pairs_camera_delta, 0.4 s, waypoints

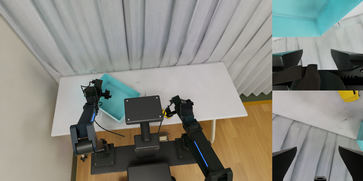R 245 81 1028, -15 -43 89, -90 42 5, 84. L -237 -10 1077, 3 -44 90, -97 -21 -7, 69. Camera 1135, -2 -50 -87

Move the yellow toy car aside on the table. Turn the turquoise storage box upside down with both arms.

R: position x=-10 y=+11 z=+19 rotation rx=-9.4 ry=+2.5 rz=-6.7 | L: position x=-7 y=-26 z=+37 rotation rx=-9.8 ry=+1.3 rz=+5.4 grip=-1
